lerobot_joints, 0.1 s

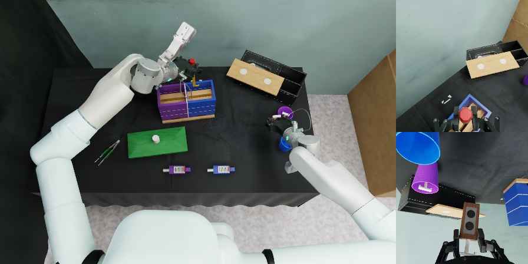R joints 103 85 -114 -117 -81 -31 22, 479 -321 204, 70 15 -70, -21 98 0, 29. L joints -90 23 76 -74 -96 51 17, 624 -21 350, 60 -48 -64, -63 -78 0, 19. Camera 46 -43 1177, 37 0 -93, 0 -100 -1
{"right_j1.pos": 102.8, "right_j2.pos": 85.3, "right_j3.pos": -113.8, "right_j4.pos": -116.6, "right_j5.pos": -80.7, "right_j6.pos": -31.1, "right_j7.pos": 22.2, "right_grip.pos": 41, "left_j1.pos": -90.3, "left_j2.pos": 23.1, "left_j3.pos": 76.2, "left_j4.pos": -74.2, "left_j5.pos": -95.6, "left_j6.pos": 50.8, "left_j7.pos": 16.9, "left_grip.pos": 27}

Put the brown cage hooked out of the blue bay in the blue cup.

{"right_j1.pos": 101.0, "right_j2.pos": 93.6, "right_j3.pos": -115.9, "right_j4.pos": -114.9, "right_j5.pos": -89.4, "right_j6.pos": -30.5, "right_j7.pos": 13.1, "right_grip.pos": 0, "left_j1.pos": -90.3, "left_j2.pos": 23.1, "left_j3.pos": 76.2, "left_j4.pos": -74.2, "left_j5.pos": -95.6, "left_j6.pos": 50.8, "left_j7.pos": 16.9, "left_grip.pos": 0}
